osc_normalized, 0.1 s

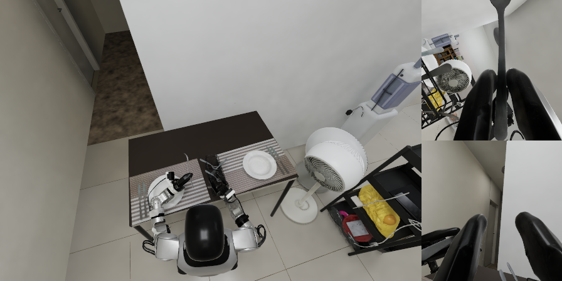R 286 -56 258, 58 47 66, 56 -83 9, 28. L 322 60 233, 41 -81 42, -41 24 88, 7. Camera -123 -26 1061, 62 -4 -79, -9 -100 -3

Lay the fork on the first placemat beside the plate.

[0.007, -0.019, -0.004, 0.082, 0.077, 0.026, 0.17, 0.001, 0.007, -0.036, 0.059, 0.017, 0.018, 1.00]
